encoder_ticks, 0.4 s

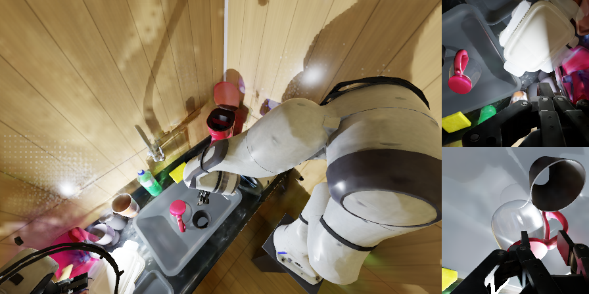R joints 22 3 -3 -153 70 156 -95, 403 -116 173, 11 43 -90, -75 63 21, 36. L joints -10 -40 9 -155 2 126 21, 382 263 405, 19 -9 -98, 43 90 0, 0. Camera 150 0 921, 43 -43 -79, -71 -70 0
2297,2087,2014,310,2840,3827,968,36,1937,1589,2149,288,2069,3484,2283,0

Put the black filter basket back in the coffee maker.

2301,2122,2029,317,2909,3821,895,36,1937,1589,2149,288,2069,3484,2283,0
